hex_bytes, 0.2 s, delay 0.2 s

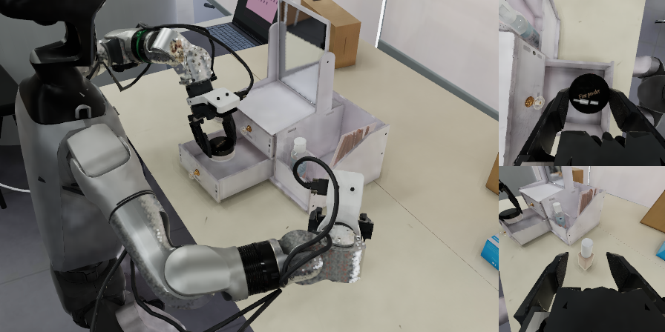R 142 588 583, 19 45 87, 98 0 -22, 57. L -56 623 804, 31 87 -38, -78 1 -63, 51. Camera 712, 0 64 77, 100 0 0

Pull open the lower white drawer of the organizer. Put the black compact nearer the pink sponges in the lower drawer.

7BA7F08E576687584E4677DA7DB8BC81487281A7D1
